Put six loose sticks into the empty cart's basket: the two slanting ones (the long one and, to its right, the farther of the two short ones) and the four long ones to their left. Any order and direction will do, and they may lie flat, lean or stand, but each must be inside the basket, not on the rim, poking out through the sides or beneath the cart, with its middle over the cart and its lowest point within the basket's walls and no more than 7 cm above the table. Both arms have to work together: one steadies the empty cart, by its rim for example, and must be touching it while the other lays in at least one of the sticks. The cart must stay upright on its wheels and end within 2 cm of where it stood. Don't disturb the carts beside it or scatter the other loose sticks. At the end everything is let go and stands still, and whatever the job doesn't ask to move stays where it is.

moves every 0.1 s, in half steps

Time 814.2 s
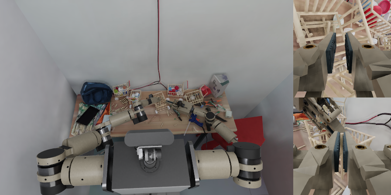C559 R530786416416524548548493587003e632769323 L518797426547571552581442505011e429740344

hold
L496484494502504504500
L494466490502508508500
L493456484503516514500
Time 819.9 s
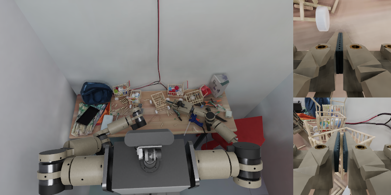C559 R530786416416524548548493587003e632769323 L483813410508590543598500482000e426753337

L494498494502534498500
L492498494502534498500
L492498496502534498500
L492498496502534498500
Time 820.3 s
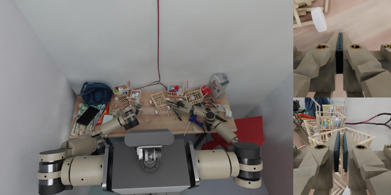C559 R530786416416524548548493587003e632769323 L482813409520589541591499459000e417758338

L490496496502534498500
L488498497502534498500e466514496
L488498499502534498500e472512497
L490498496502536498500
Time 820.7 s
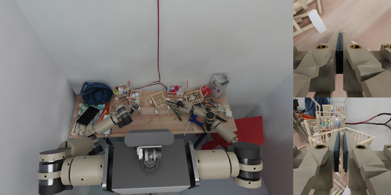C559 R530786416416524548548493587003e632769323 L480812408533588534575498433000e408760338

L488496499502534498518
L486498499502534498518
L486498501502534498513
L486498503502530498500e480494507
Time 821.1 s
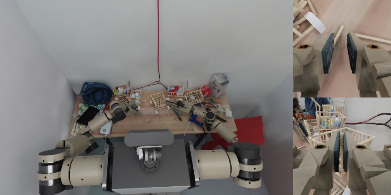C559 R530786416416524548548493587003e632769323 L477812407542587526554498416017e400758342

L490498502502518498500e494500500
L494498500500516498500
L492500500502522498500
L490498504502520500500
